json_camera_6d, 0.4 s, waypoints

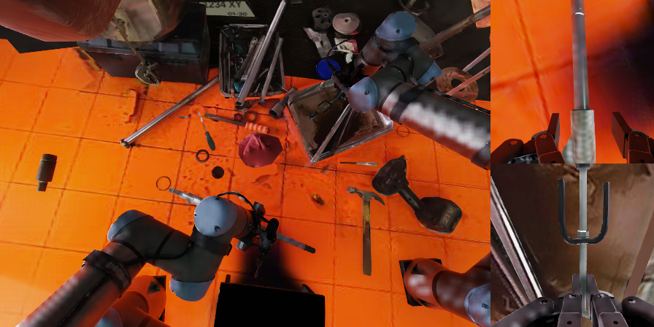R 368 -264 789, -3 24 97, -60 -78 17, 7. L 44 210 647, 35 37 86, -39 89 -22, 51. Camera 755, 3 -23 -97
{"right": {"position": [0.368, -0.264, 0.789], "rotation": [-0.802, 0.574, -0.167, -0.597, -0.783, 0.175], "gripper": 0.007}, "left": {"position": [0.044, 0.210, 0.647], "rotation": [0.852, 0.259, -0.455, -0.391, 0.893, -0.223], "gripper": 0.051}}

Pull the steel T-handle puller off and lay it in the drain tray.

{"right": {"position": [0.368, -0.265, 0.790], "rotation": [-0.801, 0.575, -0.167, -0.598, -0.782, 0.175], "gripper": 0.000}, "left": {"position": [-0.008, 0.074, 0.683], "rotation": [0.737, 0.607, -0.299, -0.647, 0.761, -0.050], "gripper": 0.050}}
